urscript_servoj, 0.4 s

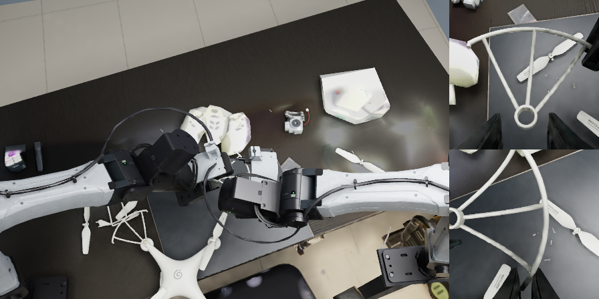R joints 78 104 81 -46 23 76, 148 -51 133, 45 24 -86, 2 -97 -26, 11. L joints -64 100 69 -18 3 13, 192 18 137, 23 -62 -75, -97 -23 -10, 35. Camera -162 13 1010, 43 -3 -90, -8 -100 -1
servoj([1.3650, 1.8193, 1.4122, -0.8029, 0.4012, 1.3317]) # right
rq_move(226) # right
servoj([-1.1233, 1.7441, 1.2105, -0.3162, 0.0607, 0.2305]) # left
rq_move(163) # left

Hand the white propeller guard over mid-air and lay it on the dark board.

servoj([1.3754, 1.8031, 1.3940, -0.7944, 0.4042, 1.3389]) # right
rq_move(242) # right
servoj([-1.1305, 1.6530, 1.2120, -0.4494, 0.0587, 0.2424]) # left
rq_move(162) # left
